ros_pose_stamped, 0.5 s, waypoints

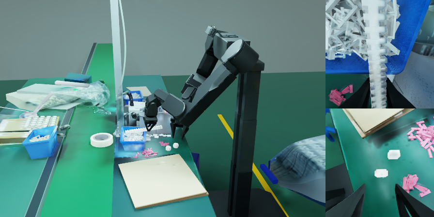R 250 -16 53, 25 60 -76, 92 -39 0, 48. L 402 -108 69, 11 -22 -97, 11 -97 24, 24. Camera 527 1781 877, -10 -93 -34, -99 11 0
right_pose: {position: {x: 0.2500, y: -0.0155, z: 0.0529}, orientation: {x: -0.782, y: -0.518, z: -0.288, w: 0.191}}
right_gripper: {position: 0.0481}
left_pose: {position: {x: 0.4024, y: -0.1085, z: 0.0690}, orientation: {x: 0.990, y: 0.061, z: 0.050, w: 0.116}}
left_gripper: {position: 0.0243}

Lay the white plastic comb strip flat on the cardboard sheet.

right_pose: {position: {x: 0.2518, y: -0.0191, z: 0.0682}, orientation: {x: -0.784, y: -0.516, z: -0.290, w: 0.189}}
right_gripper: {position: 0.0488}
left_pose: {position: {x: 0.4055, y: -0.0905, z: 0.1316}, orientation: {x: 0.989, y: 0.056, z: 0.057, w: 0.121}}
left_gripper: {position: 0.0103}
